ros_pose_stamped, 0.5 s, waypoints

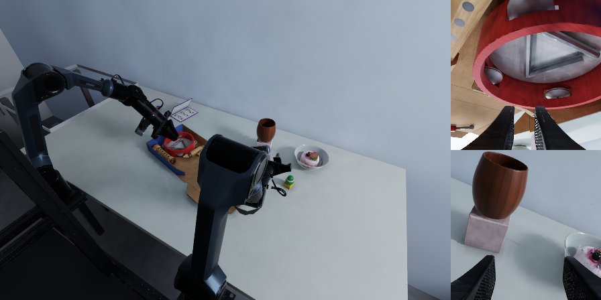R 448 -265 115, 96 14 -23, 21 -92 32, 50. L 397 125 78, 24 -54 -81, 92 40 0, 16. Camera -109 -429 657, 63 39 -67, 52 -85 0
right_pose: {position: {x: 0.4481, y: -0.2653, z: 0.1148}, orientation: {x: 0.760, y: 0.189, z: 0.619, w: 0.058}}
right_gripper: {position: 0.0503}
left_pose: {position: {x: 0.3974, y: 0.1254, z: 0.0784}, orientation: {x: 0.520, y: 0.796, z: -0.169, w: 0.259}}
left_gripper: {position: 0.0159}

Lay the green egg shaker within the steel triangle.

right_pose: {position: {x: 0.4074, y: -0.3137, z: 0.0848}, orientation: {x: 0.817, y: 0.021, z: 0.575, w: 0.043}}
right_gripper: {position: 0.0504}
left_pose: {position: {x: 0.3978, y: 0.1257, z: 0.0776}, orientation: {x: 0.517, y: 0.798, z: -0.172, w: 0.257}}
left_gripper: {position: 0.0164}
